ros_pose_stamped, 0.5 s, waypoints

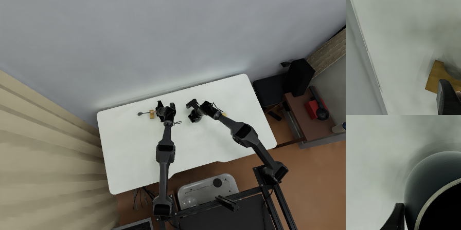R 474 -46 87, 14 7 -99, 36 -93 -1, 88. L 581 200 65, 41 29 -86, -91 10 -40, 12. Camera 134 215 1360, 29 -8 -95, -28 -96 0
right_pose: {position: {x: 0.4745, y: -0.0464, z: 0.0872}, orientation: {x: -0.980, y: -0.183, z: -0.075, w: 0.019}}
right_gripper: {position: 0.0880}
left_pose: {position: {x: 0.5812, y: 0.1998, z: 0.0653}, orientation: {x: -0.669, y: 0.696, z: -0.040, w: 0.257}}
left_gripper: {position: 0.0116}

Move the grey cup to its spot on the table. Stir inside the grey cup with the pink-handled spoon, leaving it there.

right_pose: {position: {x: 0.4598, y: -0.0428, z: 0.0904}, orientation: {x: -0.978, y: -0.191, z: -0.076, w: 0.021}}
right_gripper: {position: 0.0717}
left_pose: {position: {x: 0.5756, y: 0.1970, z: 0.0750}, orientation: {x: -0.681, y: 0.687, z: -0.053, w: 0.247}}
left_gripper: {position: 0.0067}
